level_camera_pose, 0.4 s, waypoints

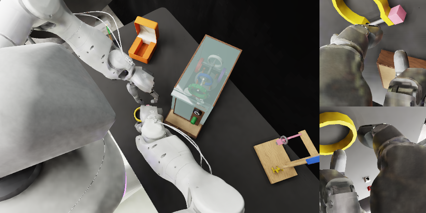R -80 895 304, -27 96 11, -39 0 -92, 24, tips -47 -76 194, -45 -107 194, -23 -75 100, -5 -78 94, 15 -85 83. L -53 897 384, 6 95 -32, 99 -1 17, 26, tips -41 80 195, -41 114 195, -17 76 102, 2 79 96, 21 80 84. Camera 948, 0 93 37, 100 0 0
R480724326473596511461500408024t500500500i500500500m500500500r500500500l500500500 L487724346506595468599499517026t500500500i500500500m500500500r500500500l500500500

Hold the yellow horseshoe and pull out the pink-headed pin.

R477725327476597509465500406023 L485725344503596471599501513025
